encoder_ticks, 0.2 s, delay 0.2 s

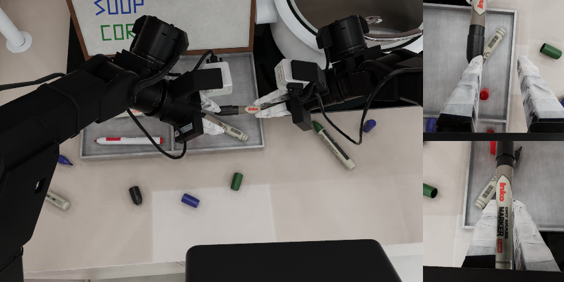R joints 20 124 -85 19 50 -60, 382 -59 83, -1 84 -55, 100 1 1, 16. L joints -31 119 -92 29 -30 46, 354 23 110, 6 -66 -75, -99 -10 1, 35. Camera 99 39 684, 35 -1 -94, -3 -100 0
2272,3455,1077,2268,2615,1368,16,1690,3402,1005,2381,1701,2569,35

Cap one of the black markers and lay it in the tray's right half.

2309,3617,784,2379,2592,1401,0,1681,3293,1224,2195,1785,2418,36
